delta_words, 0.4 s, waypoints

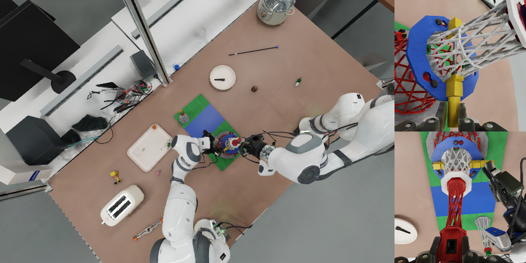R 221 797 65, -33 87 37, -75 0 -66, 25. L 151 1024 15, 78 61 -12, 47 -71 -53, 14. Camera 1181, 0 99 14, 100 0 0

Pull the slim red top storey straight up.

R right 0 close 25 L right 1 away 1 tipaway 0 close 9
